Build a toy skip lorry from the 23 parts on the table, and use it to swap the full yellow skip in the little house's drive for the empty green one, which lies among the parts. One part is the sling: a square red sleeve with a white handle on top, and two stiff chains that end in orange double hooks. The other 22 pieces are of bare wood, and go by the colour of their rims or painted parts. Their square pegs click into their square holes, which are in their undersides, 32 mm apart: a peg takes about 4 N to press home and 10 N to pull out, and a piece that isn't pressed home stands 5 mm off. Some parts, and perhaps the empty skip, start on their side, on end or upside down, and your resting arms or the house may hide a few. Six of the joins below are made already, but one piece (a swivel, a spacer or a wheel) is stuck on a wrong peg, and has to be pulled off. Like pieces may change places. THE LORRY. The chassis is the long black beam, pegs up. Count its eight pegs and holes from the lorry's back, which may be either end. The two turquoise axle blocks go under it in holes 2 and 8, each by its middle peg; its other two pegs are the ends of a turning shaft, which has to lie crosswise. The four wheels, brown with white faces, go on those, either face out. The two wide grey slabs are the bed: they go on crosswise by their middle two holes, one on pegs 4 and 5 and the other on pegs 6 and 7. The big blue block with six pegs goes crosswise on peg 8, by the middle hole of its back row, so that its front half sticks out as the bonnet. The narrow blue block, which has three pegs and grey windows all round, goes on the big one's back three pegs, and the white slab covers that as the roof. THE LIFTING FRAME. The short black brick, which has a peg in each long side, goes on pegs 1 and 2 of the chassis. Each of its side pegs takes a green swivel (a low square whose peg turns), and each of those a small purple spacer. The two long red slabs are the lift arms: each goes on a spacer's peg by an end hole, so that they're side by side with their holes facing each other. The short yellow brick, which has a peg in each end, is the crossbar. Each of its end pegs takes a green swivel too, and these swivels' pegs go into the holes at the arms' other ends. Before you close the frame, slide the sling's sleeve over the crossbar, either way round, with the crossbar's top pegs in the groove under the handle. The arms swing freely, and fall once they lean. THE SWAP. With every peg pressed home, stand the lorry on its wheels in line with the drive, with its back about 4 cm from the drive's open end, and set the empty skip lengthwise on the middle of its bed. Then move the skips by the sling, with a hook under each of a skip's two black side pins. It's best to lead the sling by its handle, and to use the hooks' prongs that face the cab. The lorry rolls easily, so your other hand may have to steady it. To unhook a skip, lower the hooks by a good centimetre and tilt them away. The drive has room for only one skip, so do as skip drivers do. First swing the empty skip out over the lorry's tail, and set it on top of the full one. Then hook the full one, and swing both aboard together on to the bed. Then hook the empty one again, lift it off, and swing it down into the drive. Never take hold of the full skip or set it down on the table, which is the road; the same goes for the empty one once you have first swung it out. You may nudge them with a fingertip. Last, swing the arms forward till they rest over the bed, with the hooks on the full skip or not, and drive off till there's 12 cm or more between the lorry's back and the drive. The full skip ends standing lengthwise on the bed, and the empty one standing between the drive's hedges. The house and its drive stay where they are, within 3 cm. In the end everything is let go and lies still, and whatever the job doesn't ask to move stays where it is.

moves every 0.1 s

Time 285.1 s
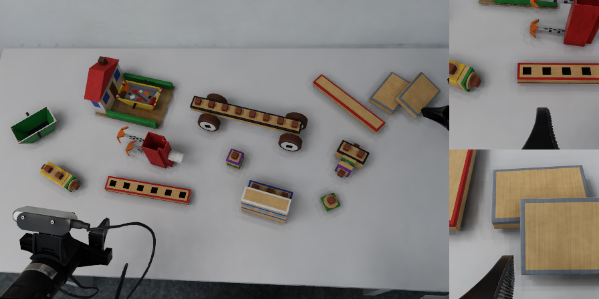C565 R609699370447567552570500571099 L432670296513565575598503481056

R500503504
R499502503
R498501502
hold
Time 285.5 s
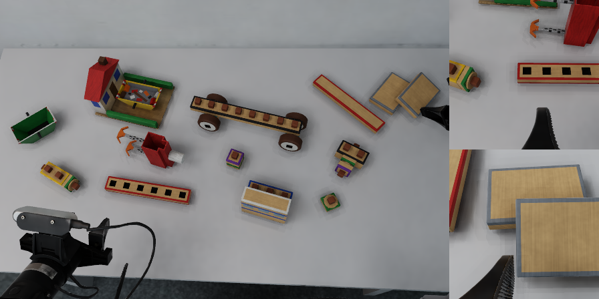C565 R609700371447567553570499571099 L432670296513565575598503481056

hold
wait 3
R498502502
R496504504500499499500
R494506505
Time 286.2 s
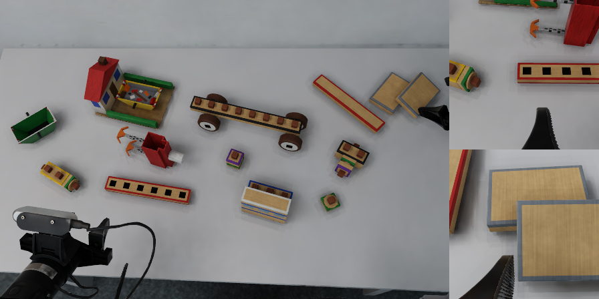C565 R608701371447567553570499571099 L432670296513565575598503481056

R496504504
R497503504
R497503504
R496503505
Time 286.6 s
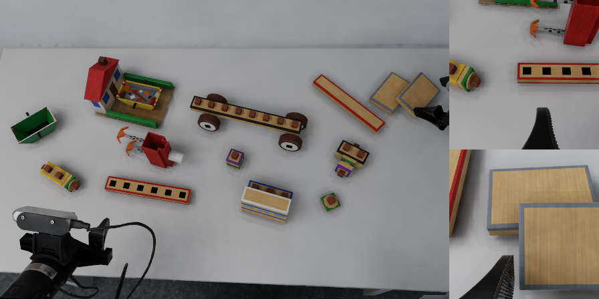C565 R607703372447567552570499572099 L432670296513565575598503481056

R496503505
R498502503
hold
hold
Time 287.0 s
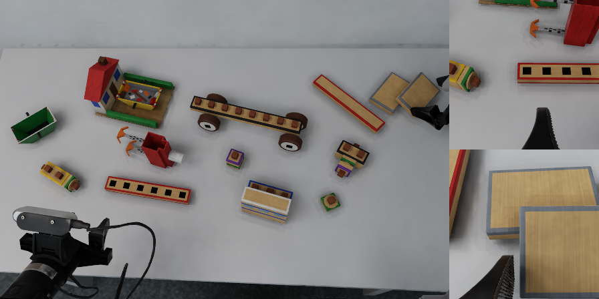C565 R606704373447567552570499572099 L432670296513565575598503481056

R501498501
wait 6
R498503502
R496505504
R496505504
R495506504
R495506504
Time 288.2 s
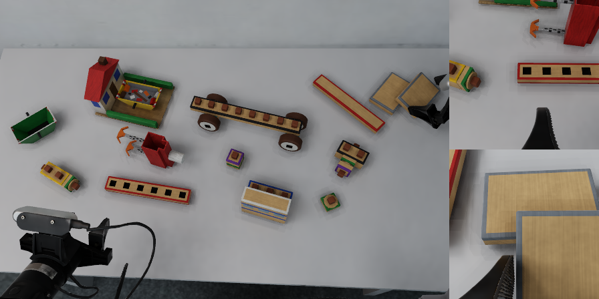C565 R605705375448567553570498572099 L432670296513565575598503481056

R495506504
R494506504
R494506505
R495506505
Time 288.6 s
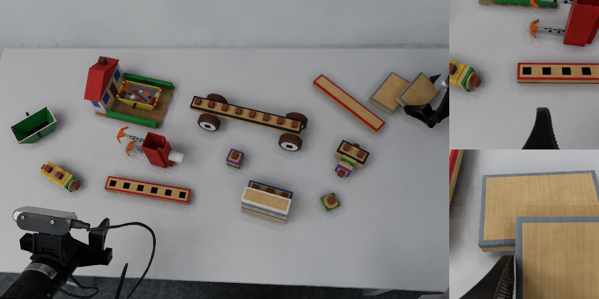C565 R603707376448567552570498572099 L432670296513565575598503481056

R497504503
R498503501
hold
hold
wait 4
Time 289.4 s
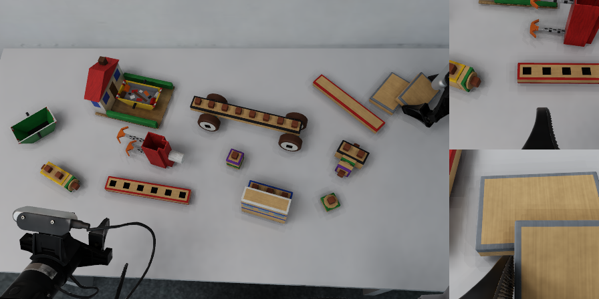C565 R603707377448567553570498572099 L432670296513565575598503481056

R500501499499500500460
R500500500499500500460
R500500500499500501460
R500500500499500500460
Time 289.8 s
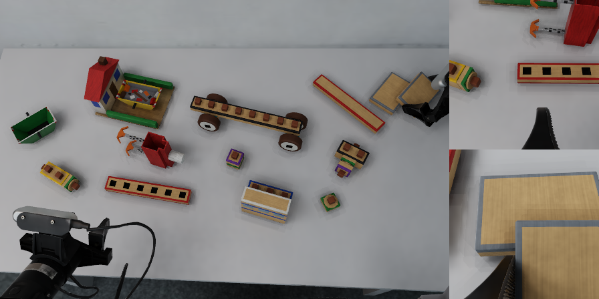C565 R603708377448567553570498572095 L432670296513565575598503481056

R500500499499500500460
hold
hold
hold
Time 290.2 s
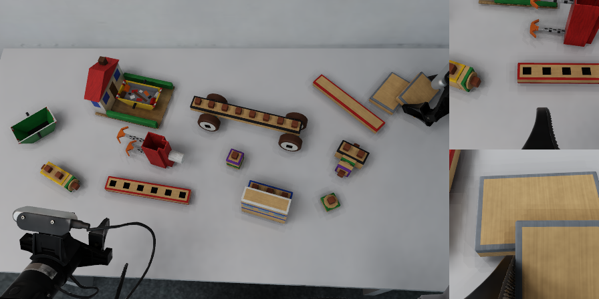C565 R603708377448567552570498572095 L432670296513565575598503481056

hold
R500492500
R500483500
R487478503500497499490
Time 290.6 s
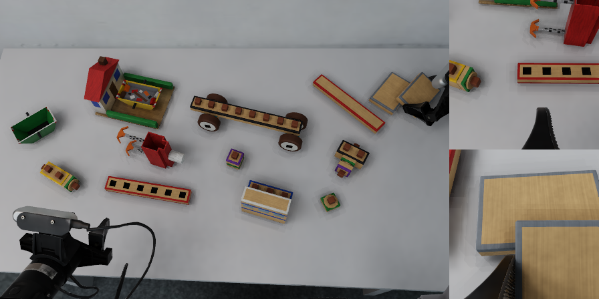C565 R603707377448568551570500571095 L432670296513565575598503481056

R473473505500494498490
R468474507500494498490
R462477506500493498490
R461479505500493498490
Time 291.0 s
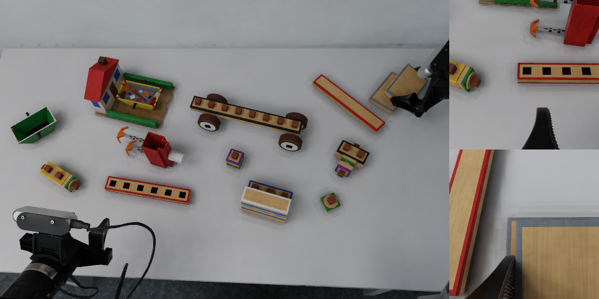C565 R593701379446570546565500576095 L432670296513565575598503481056

R459479504500492498490
R470482503500494498490
R470482502500495498490
R466481501500495498490
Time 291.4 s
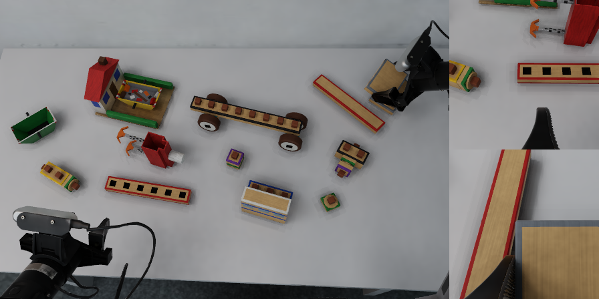C565 R581698380445573541560500580095 L432670296513565575598503481056

R462479501501494497490
R470482502501495498490
R469482500501495498490
R466481499501495498490
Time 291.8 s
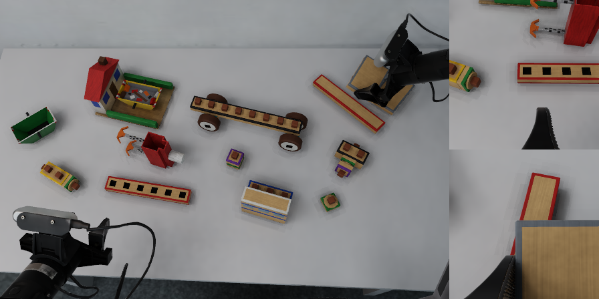C565 R570694381444575536555500584095 L432670296513565575598503481056

R462480498501494497490
R470482499501495498490
R469484497501495498490
R465484495501495498490
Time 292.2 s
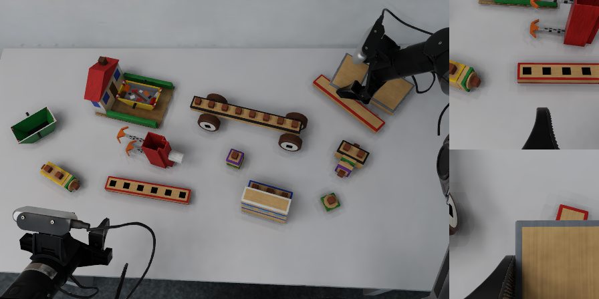C565 R559691380445577532549499587095 L432670296513565575598503481056

R461483494501495497490
R470485496501496498490
R469486496501497498490
R467487494501496498490
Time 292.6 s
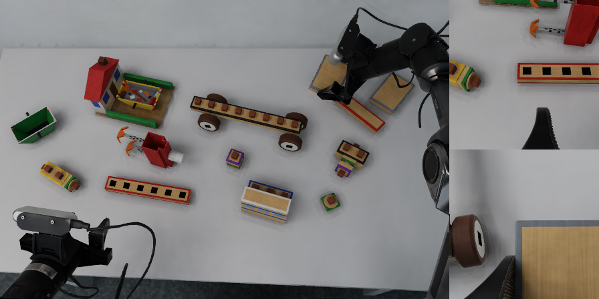C565 R548689378445579528545500589095 L432670296513565575598503481056

R462487492501496497490
R470488494501497498490
R470489494501497498490
R467491492501497497490
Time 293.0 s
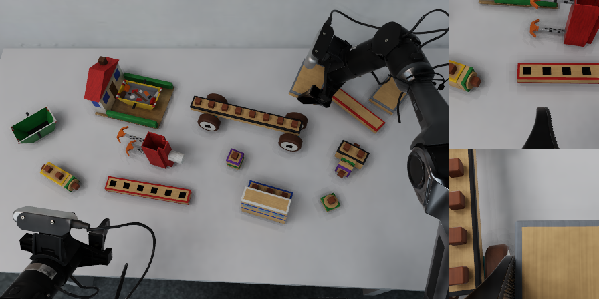C565 R536689375447581523541500591095 L432670296513565575598503481056

R463491490501496497490
R470491493502497498490
R470491491502497498490
R467491490502497498490
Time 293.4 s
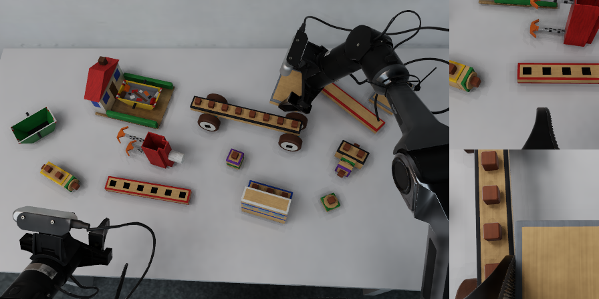C565 R525689371449584518536501593095 L432670296513565575598503481056

R464491489502497497490
R471491493503498498490
R472491492503498499490
R473492491503498499490
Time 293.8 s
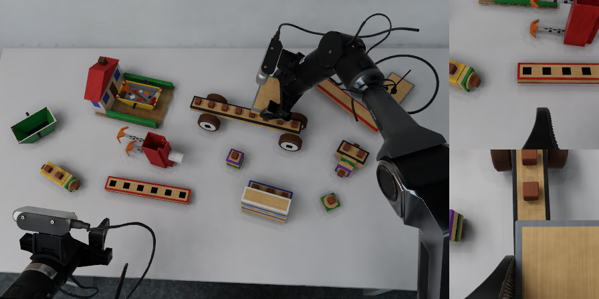C565 R515689366451586515532502595095 L432670296513565575598503481056

R474491492503499499490
R475491493504499499490
R479490495504499500490
R484492498504499500490
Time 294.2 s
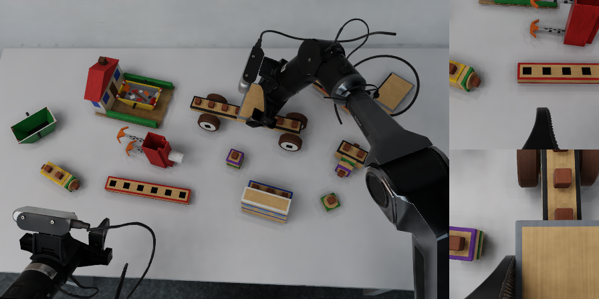C565 R507690362453587513530501596095 L432670296513565575598503481056

R488493500504500500490
R490494501504500501490
R491495502504500501490
R492497501504500501490
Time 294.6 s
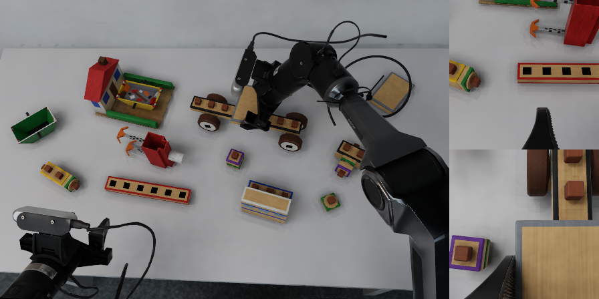C565 R504690361454588514529500596095 L432670296513565575598503481056

R492498500503500501490
R492499500
R494498501
R497497502
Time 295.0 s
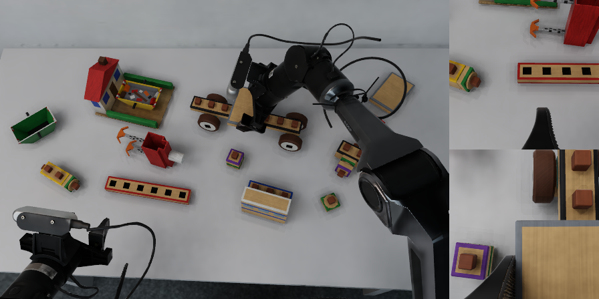C565 R502690361454587514528500596095 L432670296513565575598503481056

R498497503
R499497503
R499497503
R499497503
R499497502
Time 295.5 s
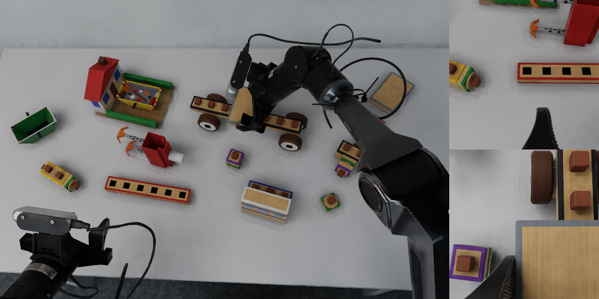C565 R502691361453587515529499596095 L432670296513565575598503481056

R499497501
R499497500
R499497500
hold
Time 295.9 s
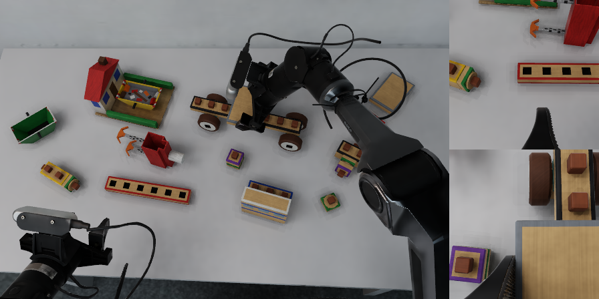C565 R502690361453587516529498596095 L432670296513565575598503481056

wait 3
R499503500500500498490
R498506500500500496490
R498507501500500495490
R499506501500501497490
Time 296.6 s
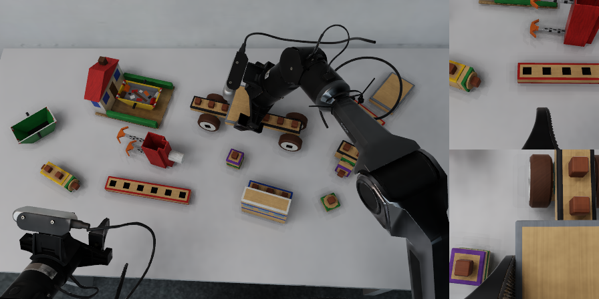C565 R501690361455588517529496596095 L432670296513565575598503481056

R501507501
R501507500
R501506500
R501506500
R502506501
R501506501
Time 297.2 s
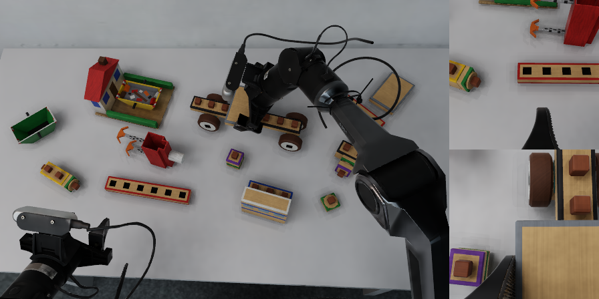C565 R501691361456588517529496596095 L432670296513565575598503481056

R501505500
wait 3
R500501501
R501503501
R501505501
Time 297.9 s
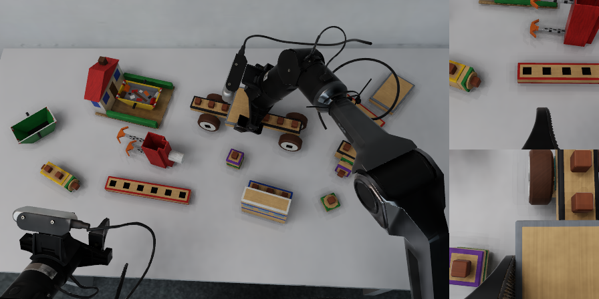C565 R501692361457589517529496596095 L432670296513565575598503481056

R501506500
R501505500
R501503500
hold
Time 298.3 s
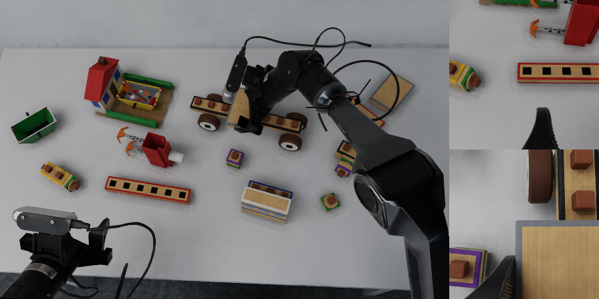C565 R502693361457589517530496595095 L432670296513565575598503481056

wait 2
R500503499500499499490
R500505499
R500504500
R500503500
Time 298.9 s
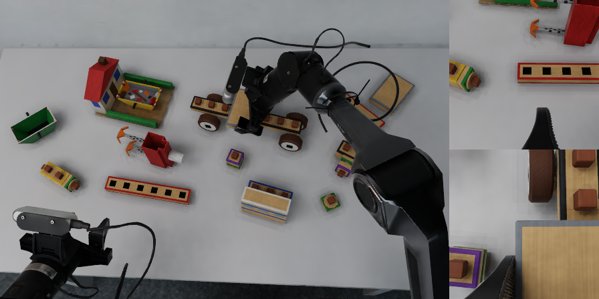C565 R502694361457589516530497595095 L432670296513565575598503481056

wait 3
R500501500
R500502500
R500503500
R500503500
R500504500
R500504500
R501505500
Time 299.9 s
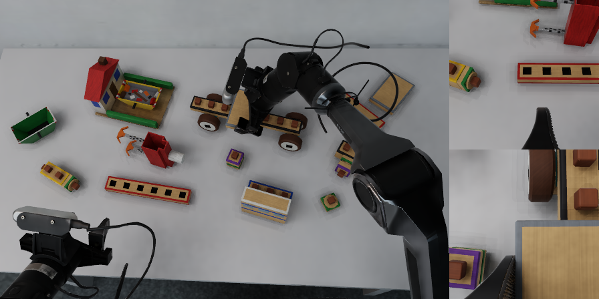C565 R501694362457589517529496596095 L432670296513565575598503481056

R501505499
R501505499
R501506499
R502506499
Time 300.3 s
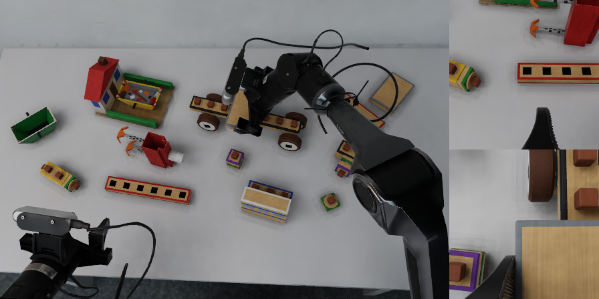C565 R501695362457589517529496596095 L432670296513565575598503481056

R502506499
R502507499
R502507498
R502507498
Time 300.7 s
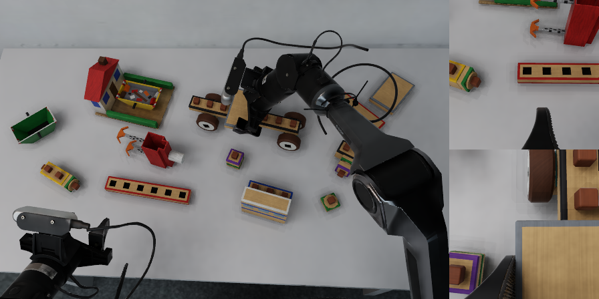C565 R501695362456588518529495596095 L432670296513565575598503481056

R502507498
R503507497
R503507497
R503507497
R503506497
R503506497
R502506497
R503511496497500498490
R503516495496500497490
R504520493495500497490
R505525492494499496490
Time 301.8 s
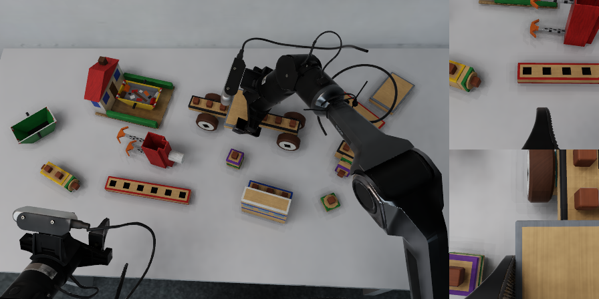C565 R501695362456588518529495596095 L432670296513565575598503481056

R505529491493499496490
R506533490492499495490
R506537489491499495490
R507540488490499494490
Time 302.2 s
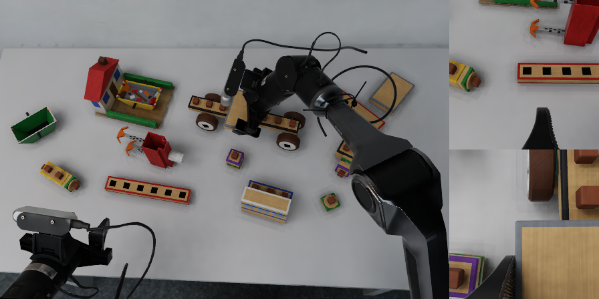C565 R500696362456588518529495595095 L432670296513565575598503481056

R508544487490498493490
R509548486489498493490
R509547486489498493490
R509549485489498492490
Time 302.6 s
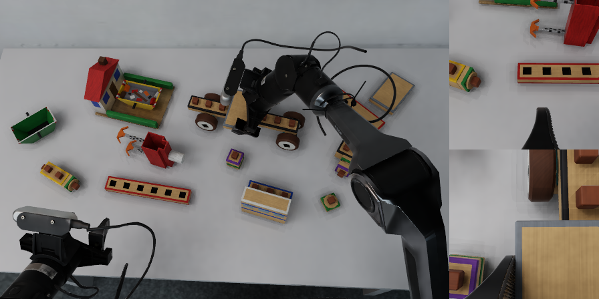C565 R500696362456588517529496595095 L432670296513565575598503481056

R510552484488498492490
R511555484488498492490
R511556483488498491490
R512555483488498491490
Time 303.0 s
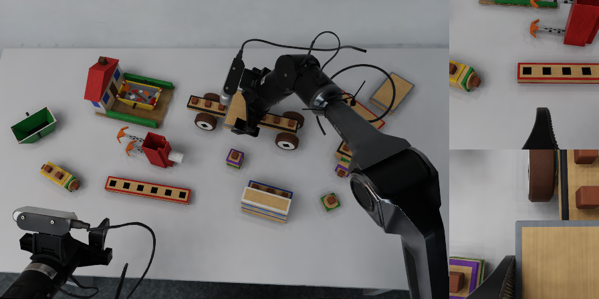C565 R500696362455588517529496595095 L432670296513565575598503481056

R512553483488498491490
R512550483489498491490
R513548483489497491490
R514550483489497490490
R514551483489497490490
R513552482488497491490
R513554482488498491490
R514554482488497490490
R514554482488497490490
R514554482488497490490
R514554482488498490490
R514554482488497490490
R514554482488497490490
R514554482488497490490
R514553482488498490490
R512539486491498492490
R510525489494499494490
R509513492496499496490
R507501495499499497490
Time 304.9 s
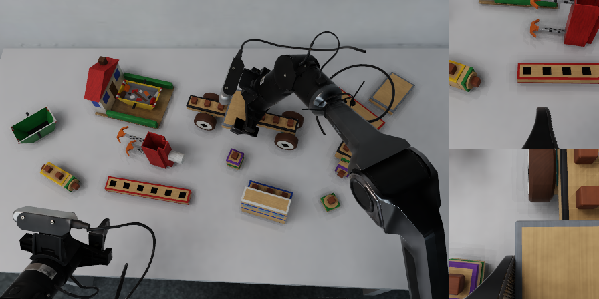C565 R500696362455588517530496595095 L432670296513565575598503481056

R506496497500500498490
R504491498500500498490
R503492499
R502493499
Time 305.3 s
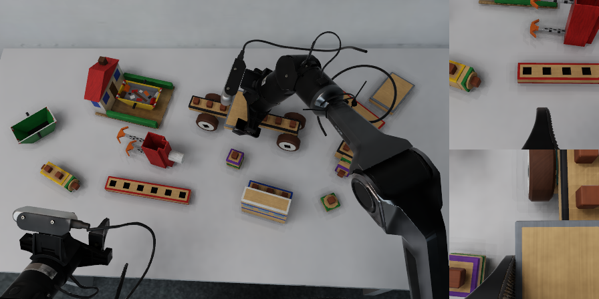C565 R501696362457588517530497595095 L432670296513565575598503481056

R501493499
R501493499
R501493499
R501493499
R500493499
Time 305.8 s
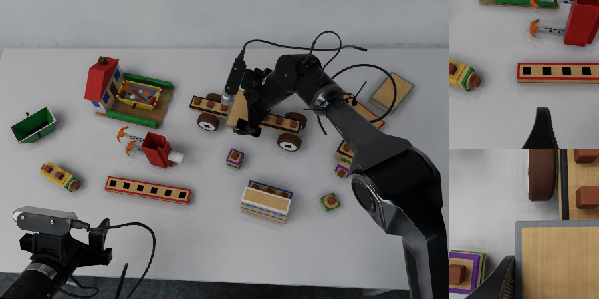C565 R501696361458589517530496595095 L432670296513565575598503481056

R500494500
R499494500
R498495501
R498495501
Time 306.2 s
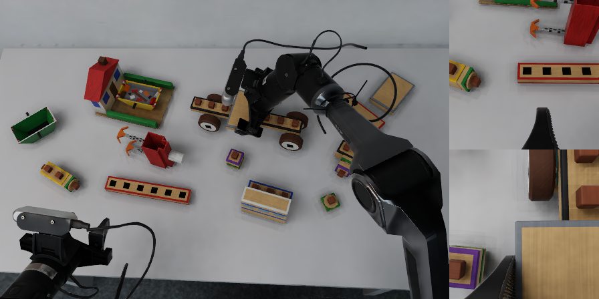C565 R502695361459590516529496596095 L432670296513565575598503481056

R498495501
R498496501
R498496501
R499496502
R499496502
R499497501
R498497501
R499497501
R499497501
R499498501
R499498501
R499498501
R499498501
R499498501
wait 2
R500500500
hold
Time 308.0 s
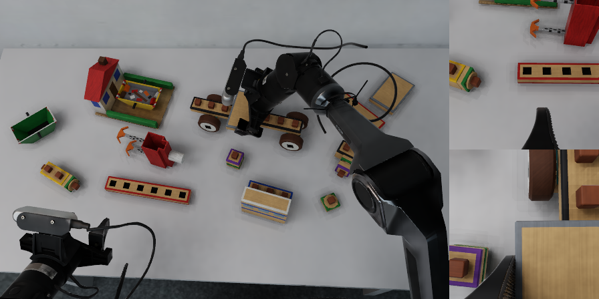C565 R502695361458590516529497596095 L432670296513565575598503481056

R500500499500500500514
R501501500500500500506
R501502500500500500505
R501505499
